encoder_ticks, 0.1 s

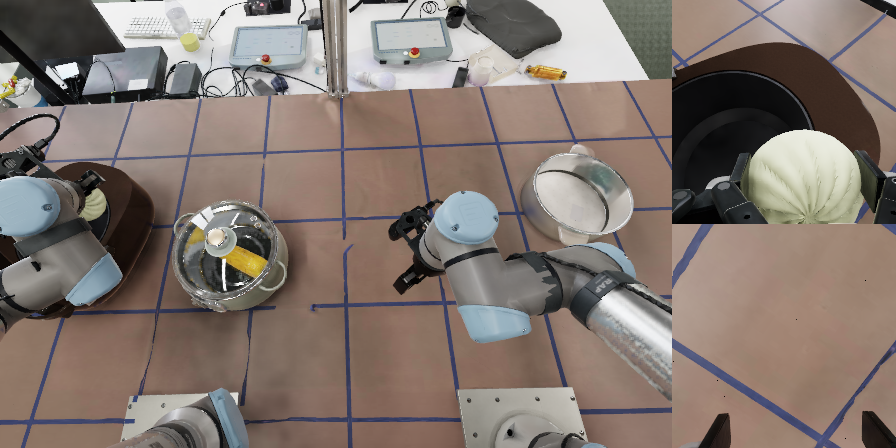R joints 101 -94 130 -128 -90 -25, 358 -167 109, 0 0 -100, 58 -81 -1, 88. L joints -61 -88 -129 -10 102 -13, 515 568 236, 46 50 -73, 73 -68 0, 72. Camera 182 -2 803, 40 3 -91, -2 -100 -4
3199,977,3527,597,1023,1766,88,1348,1045,575,1933,3211,1897,72

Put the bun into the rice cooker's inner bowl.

3199,977,3527,597,1023,1766,88,1359,1035,569,1958,3205,1904,31
